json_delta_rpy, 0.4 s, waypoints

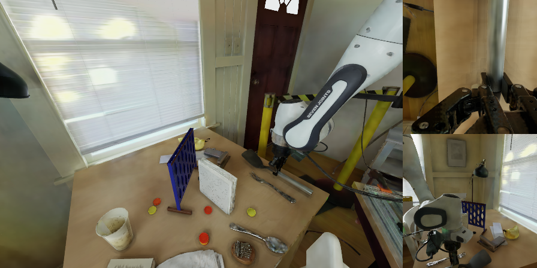R 413 -187 26, -2 -1 -100, 45 89 -2, 20. Camera 468 434 537, 42 -77 -47, -89 -45 -6

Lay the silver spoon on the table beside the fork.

{"arm": {"position": {"x": 4.7, "y": -1.5, "z": -2.1}, "rotation": {"roll": 0.4, "pitch": -0.9, "yaw": -0.2}, "grip": 0.53}}
